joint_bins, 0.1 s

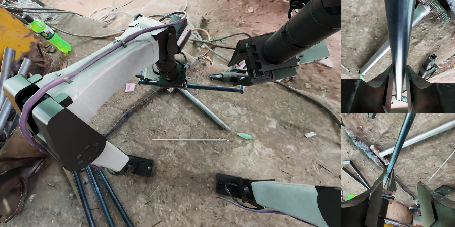R joints 14 100 110 -87 -2 84, 327 -108 246, 21 9 -97, -92 -32 -22, 55. L joints -22 105 90 -67 2 -114, 345 45 122, 12 -8 -99, 99 3 11, 19. Camera 94 6 551, 28 16 -95, 17 -98 -11

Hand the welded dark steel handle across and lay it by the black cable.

134 131 125 134 127 143 161 128 128 128 128 128 128 0
